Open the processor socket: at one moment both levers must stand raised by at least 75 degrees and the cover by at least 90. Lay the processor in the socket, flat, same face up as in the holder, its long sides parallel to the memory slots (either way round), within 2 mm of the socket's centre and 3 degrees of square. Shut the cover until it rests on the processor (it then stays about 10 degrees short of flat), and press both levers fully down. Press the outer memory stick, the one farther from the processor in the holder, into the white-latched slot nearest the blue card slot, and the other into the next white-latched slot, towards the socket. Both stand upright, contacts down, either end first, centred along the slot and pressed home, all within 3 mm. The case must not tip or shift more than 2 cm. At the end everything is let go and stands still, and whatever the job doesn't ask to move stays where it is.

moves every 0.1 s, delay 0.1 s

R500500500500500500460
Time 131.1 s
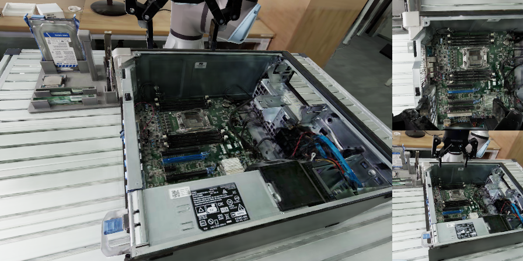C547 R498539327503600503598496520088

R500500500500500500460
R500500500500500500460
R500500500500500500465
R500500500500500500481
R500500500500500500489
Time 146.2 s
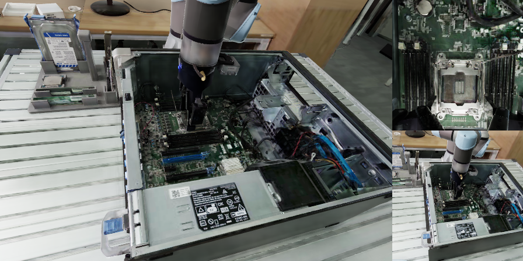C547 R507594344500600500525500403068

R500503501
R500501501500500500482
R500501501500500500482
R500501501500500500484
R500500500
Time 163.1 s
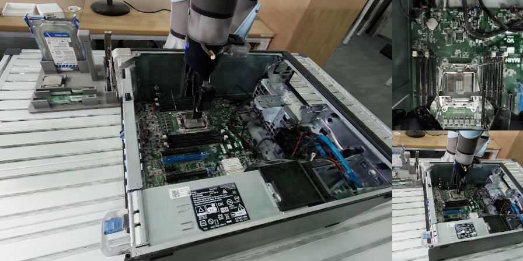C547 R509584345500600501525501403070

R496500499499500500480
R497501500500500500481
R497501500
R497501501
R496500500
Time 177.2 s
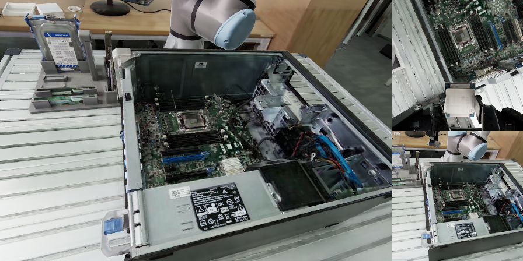C547 R476532354500600500486500401042

R516550476500491500490
R525563473500488499490
R534571475500487499490
R543576481500485499490
R549576489500486500490
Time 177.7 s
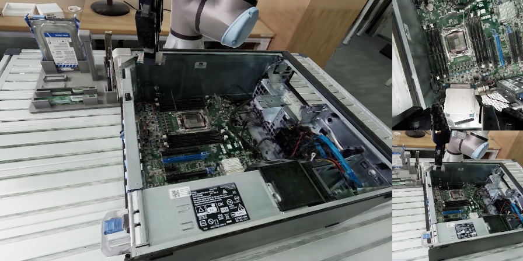C547 R486557343500600500502500400042

R551572498500486500490
R548564506500487500490
R542553512501489500490
R533540513501492500490
R522524509500495500490
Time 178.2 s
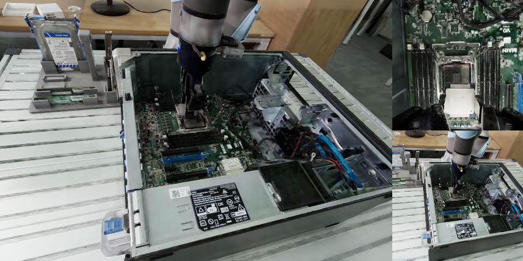C547 R507586344500600500522500402042

R510511505
R503503502
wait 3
R500501500
R500502500
R500503500
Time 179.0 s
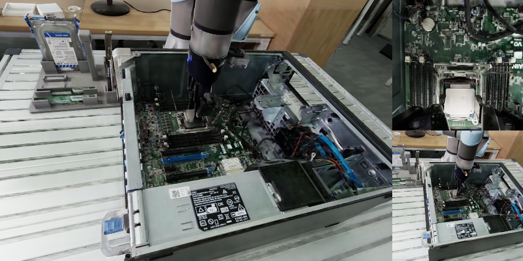C547 R511590346500600500525500403042

R500503500
R500503500
R500503500
R500503500
R500502500
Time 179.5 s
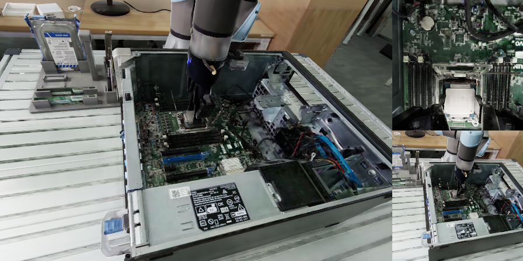C547 R511591346500600500525500403042

R500503500
R500503501
R500503501
R500503500
R500503500
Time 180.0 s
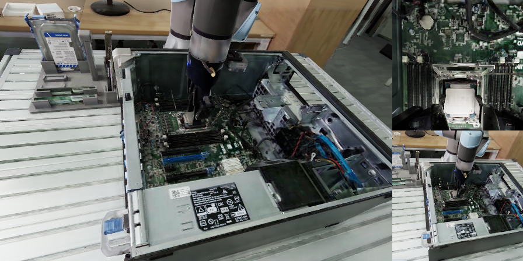C547 R511593346500600500525500403042

R500503500
R501502500
R500503500
R501502500
R500502500
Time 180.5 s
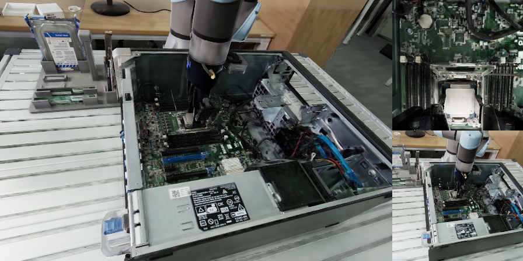C547 R511594346500600500525500403042

R500501500
R500501500
R500501500
hold
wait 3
R500501500500501500514
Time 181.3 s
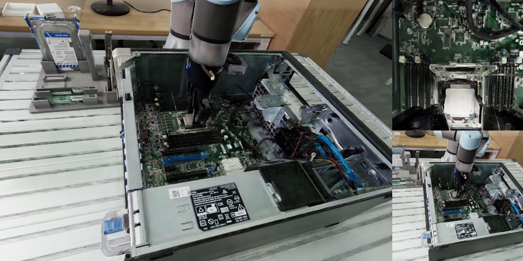C547 R511594346500600500525500403042

R500501500500501500513
R500500501500501500513
R500500500
hold
hold
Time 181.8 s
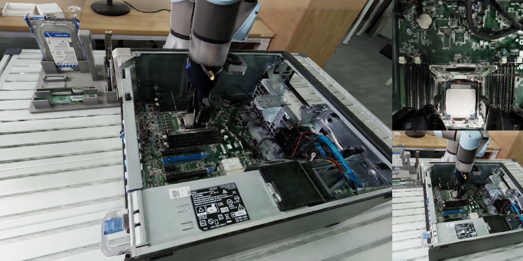C547 R511594346500600500525500403055

hold
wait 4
R500495500
R500491500
R500473500
R500459500
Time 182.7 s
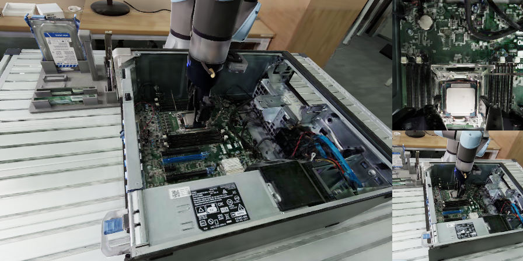C547 R511592346500600500524500403055

R500466499
R500486500
hold
hold
hold
R505495501501500500482
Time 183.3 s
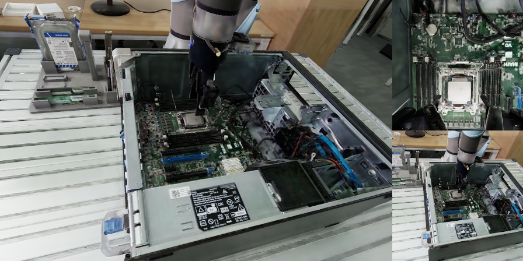C547 R511583346500600500524500403055

R509490503501499500482
R512485504500499500466
R511485504500499500482
R513485504500500500466
R516485505500500500481
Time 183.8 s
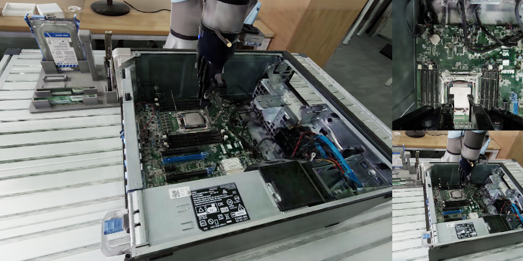C547 R515578347500600500525500403019

R517490505500500500483
R516494504
R516498503
R516498504
R516498504
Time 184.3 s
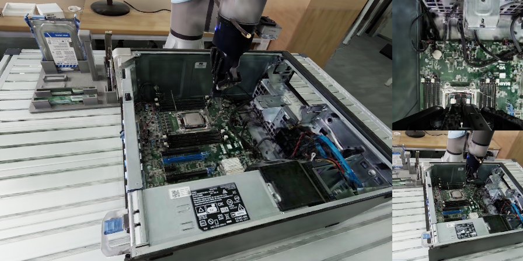C547 R523575349500600501525501403001

R512498503
R511503502
R511507502
R510509502
R508510502
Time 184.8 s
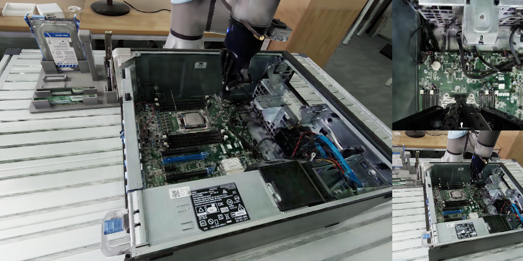C547 R528576351500600500525500403001

R505513501
R498508500
R491500498
R485495496
R485495495
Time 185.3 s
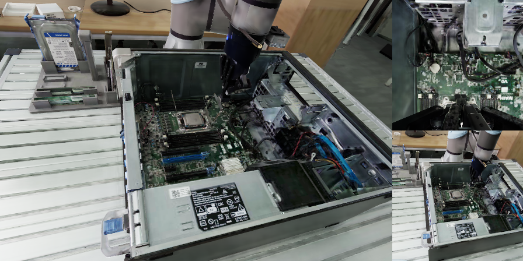C547 R528578351500600501525501403001

R484496496
R484497496
R484499495
R484500495
R484502495
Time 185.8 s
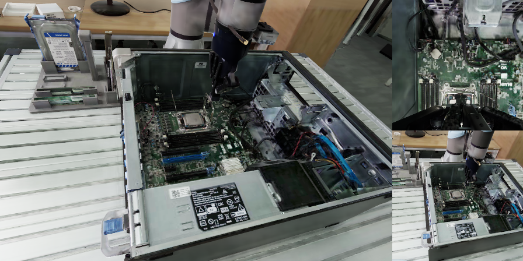C547 R521577349500600501525500403001

R484504496
R485505496
R486507497
R486508497
R486510497
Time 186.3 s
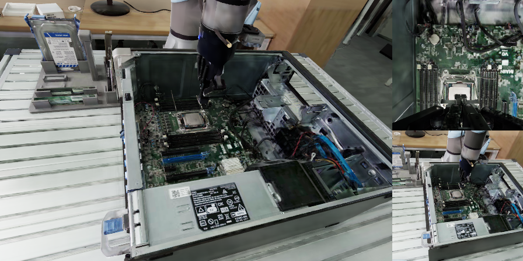C547 R514579347500600500525500403001

R487511497
R489512497
R490513498
R490514499
R491514499
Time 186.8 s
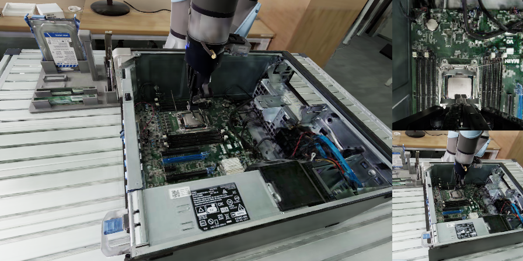C547 R509584345500600500525500403001

R493514499
R494514499
R496512500
R497510500
R499506500
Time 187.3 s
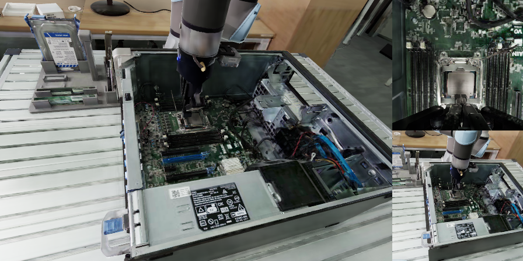C547 R506590345500600500525500403001

R499504501
R500498501
R500495501
R494482500
R487472499501500501499
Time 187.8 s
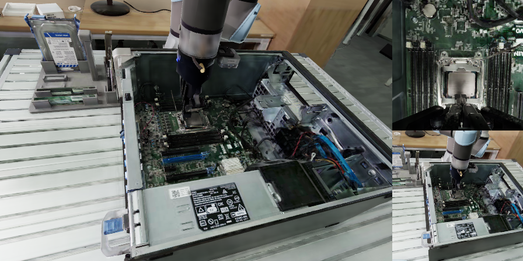C547 R506590345501600501525501403001

R478468499506500502499
R474474500512500504499
R471479501515500504499
R471480502515500504499
R482488501509500502499
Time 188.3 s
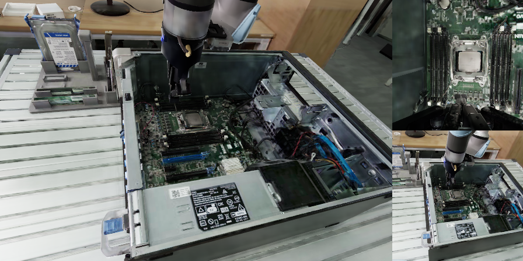C547 R496578345496599515525515404001

R492495500504500501499
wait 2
R498503504501500500499
R496506508502500501499
R495508510503500501499
R495508510503500501499
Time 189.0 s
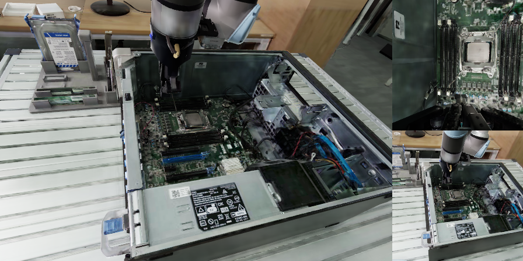C547 R492577347494597522525522406001

R495508509
R494508510503500501499
R501503507
R508498505
R514496504
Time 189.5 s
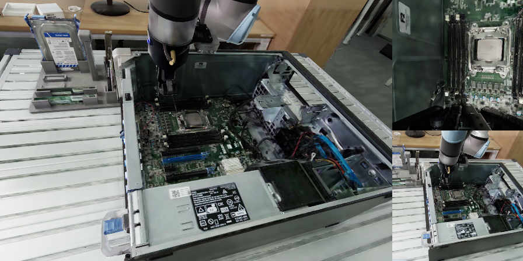C547 R490580350493596525524526407001

R514496504
R515498504
R516499505
R516501505
R516502505
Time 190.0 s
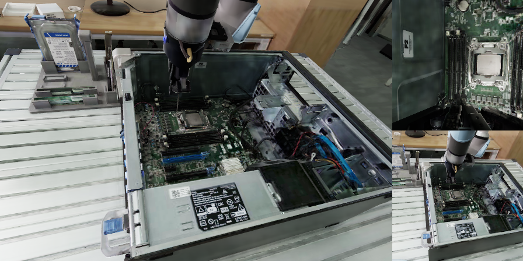C547 R497578352493596525524526407001

R516504504
R516505504
R514507504
R513509504
R513510504
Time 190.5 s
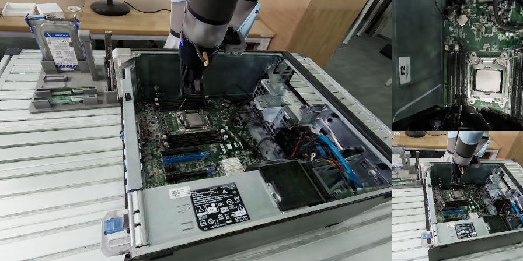C547 R504581354493596525524526407001

R513511503
R511512503
R510513503
R509513502
R508513502
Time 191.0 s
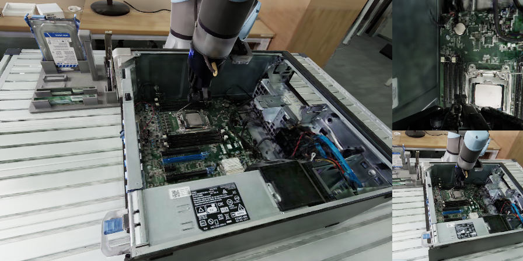C547 R509586355493596525524526407001

R506514502
R505514502
R504512502
R504510503
R504507503
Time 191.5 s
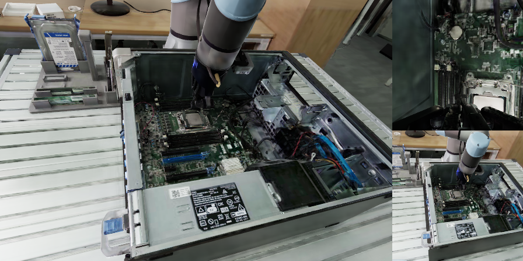C547 R512591356493596525524526407001

R504505502
R502503501
R501502501
hold
hold
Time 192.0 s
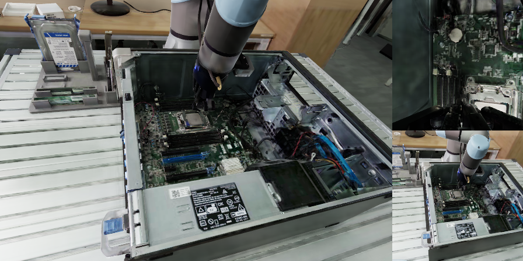C547 R513593357493596525524526407001

R500497500
R500493500
R510478495494500498499
R520466490488500497499
R530460486484500496499
R532464485486500496499
R535468482488500497499
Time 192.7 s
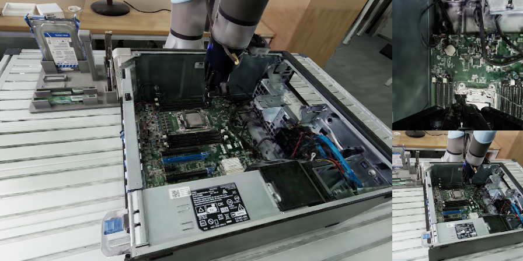C547 R520582354497599512525513404001

R536470479489500497499
R524481486493500498499
R509491493496500499499
hold
hold
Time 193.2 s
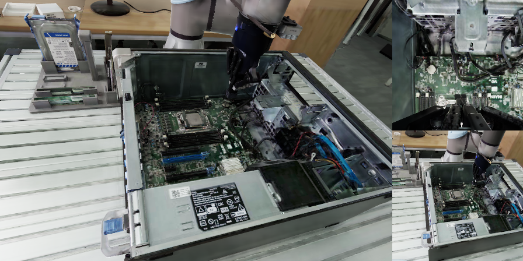C547 R531573348500600500525500403001

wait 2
R501501495
R502503490
R504504486
R504503486
R504503486
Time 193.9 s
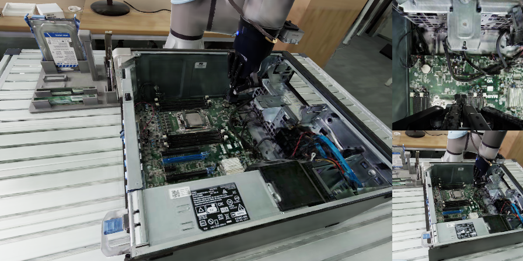C547 R531574345500600500525500403001

R503503485
R497500489
R490497492
R485496495
R484496495
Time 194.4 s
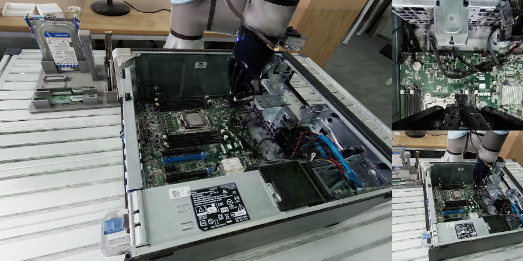C547 R530574340500600500525500403001

R485497495
R484498495
R484500495
R484501495
R485503496
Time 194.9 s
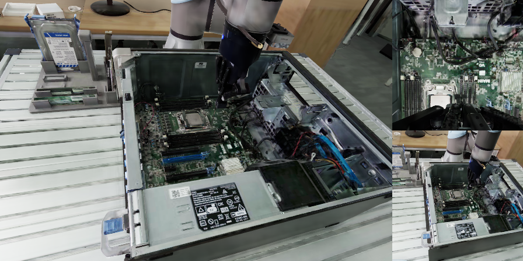C547 R523574338500600500525500403001

R485505496
R485505496
R485506496
R486508497
R486509497
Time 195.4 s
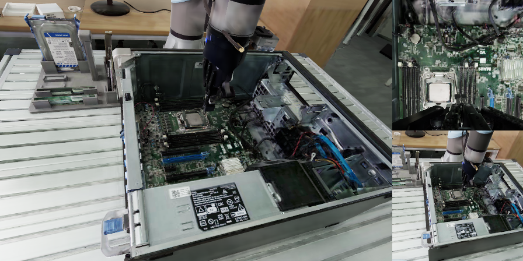C547 R516576336500600500525500403001

R487510497
R488510497
R489511497
R490512497
R490513497
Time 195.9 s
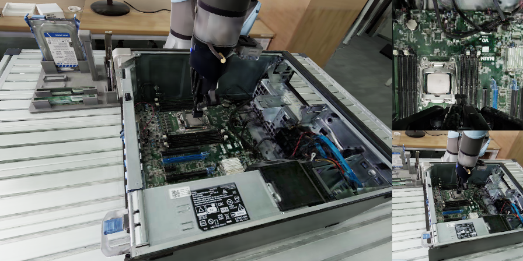C547 R511580335500600500525500403001

R491514498
R491514498
R493515499
R493515499
R495516499
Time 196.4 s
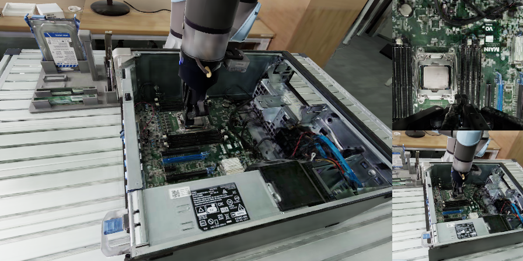C547 R507586334500600500525500403001

R495516499
R497514499
R498510500
R499508500
R499507500
